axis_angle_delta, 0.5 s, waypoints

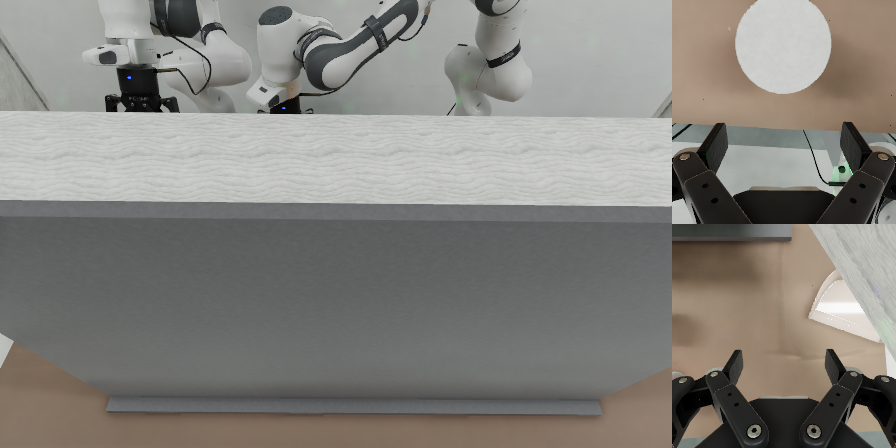R 378 -448 272, 46 -3 -89, -1 -100 3, 87. L 232 -158 149, -1 -1 -100, 7 -100 1, 88. Camera 1055 -30 879, -60 0 -80, -1 100 1

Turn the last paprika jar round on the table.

right position: -0.4 0.2 0.1; rotation: 0.73 -0.48 0.48 2.1; gripper: 8.8
left position: 0.3 -0.1 -0.2; rotation: 0.84 -0.20 0.51 1.2
